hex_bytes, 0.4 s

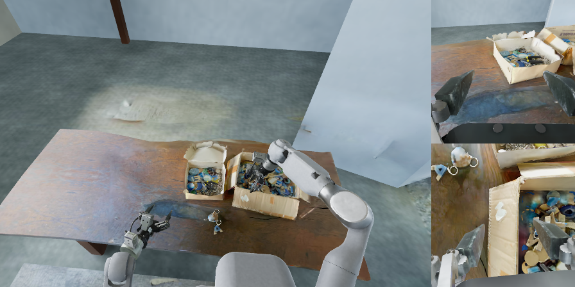R 209 1019 636, -28 96 2, 9 1 100, 66. L -216 988 493, 33 26 91, 94 0 -34, 88. Camera 1188, 2 74 67, 100 -3 0

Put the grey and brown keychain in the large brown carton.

8277847D38008008003EA800800800800800800000
